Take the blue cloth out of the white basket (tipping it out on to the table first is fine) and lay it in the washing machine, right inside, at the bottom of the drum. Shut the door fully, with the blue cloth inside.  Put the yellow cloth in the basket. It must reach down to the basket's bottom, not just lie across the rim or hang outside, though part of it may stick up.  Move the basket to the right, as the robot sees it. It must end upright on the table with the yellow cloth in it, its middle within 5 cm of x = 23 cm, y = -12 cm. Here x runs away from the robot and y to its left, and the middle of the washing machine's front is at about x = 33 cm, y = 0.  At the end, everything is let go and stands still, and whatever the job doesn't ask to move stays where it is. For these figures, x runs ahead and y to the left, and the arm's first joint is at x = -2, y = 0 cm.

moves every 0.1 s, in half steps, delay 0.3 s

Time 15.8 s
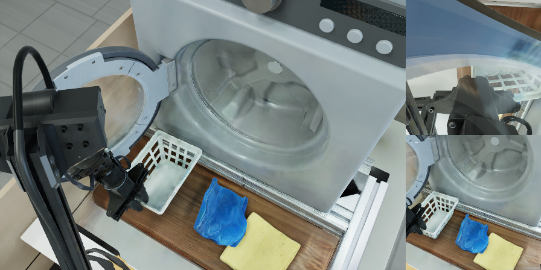C557 R473667324521598506453515413008

R504496500
R504498500
hold
R502464500
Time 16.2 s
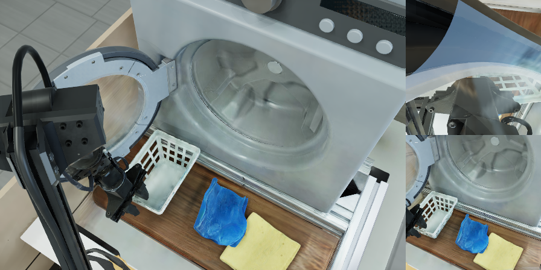C557 R472668324520598505455514412021

R502430502
R510436505504514502500
R518462505506526506500
R526484500503534510500
R530494502501536510500
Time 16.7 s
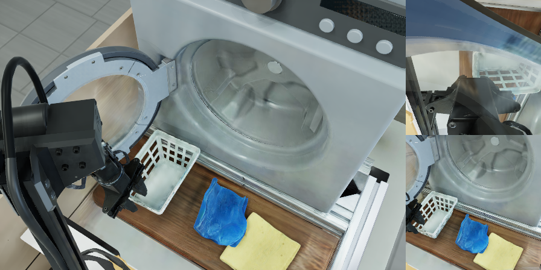C557 R472660323520598504454513412021

R532496504501538510500
R532498502501538510500
R532500502503538510500
R532500502503538510500
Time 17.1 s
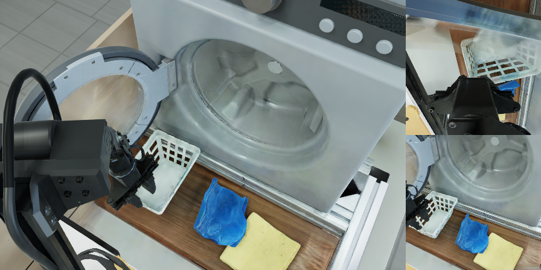C557 R476657323514599502435511425021

R532502502501538510500
R532502504503538510500
R532502502501538510500
R532506500501538510500
